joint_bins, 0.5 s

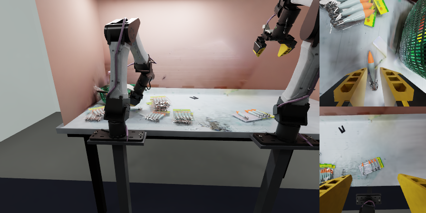R joints -12 78 98 -83 -5 -11, 280 -357 318, 46 -1 -89, 0 -100 2, 94. L joints -12 103 60 -46 -31 -116, 316 327 50, 12 49 -86, 96 17 24, 26. Camera -519 126 329, 94 4 -33, 5 -100 0

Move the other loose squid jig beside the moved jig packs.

128 128 128 128 128 128 255 128 135 122 141 128 128 71
